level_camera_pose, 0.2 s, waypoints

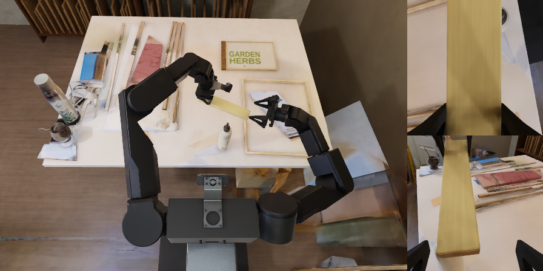R 239 887 628, -90 25 36, 37 -1 93, 79. L 44 859 667, 19 98 1, -28 7 -96, 46. Camera 1208, 2 87 49, 100 -2 0
R560722407410525536537499593079 L511715417519598501472507404046

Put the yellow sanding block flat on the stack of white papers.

R555719407408529526526495596080 L509716418520598500475505403000
